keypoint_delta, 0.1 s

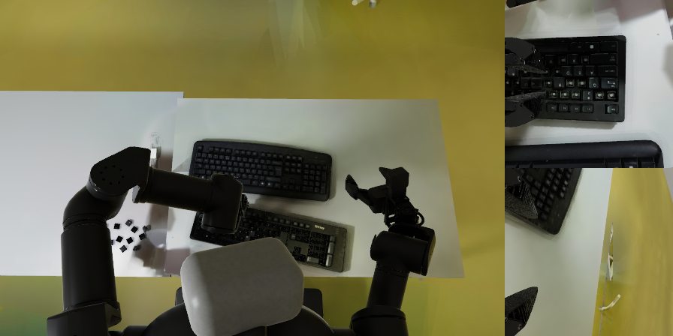R 323 1180 406, -21 59 78, 97 2 24, 92. L -62 1254 267, 1 100 0, 22 0 98, 26. Camera 1301, -1 94 33, 100 1 0

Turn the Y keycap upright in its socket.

L510501499500499505498500497
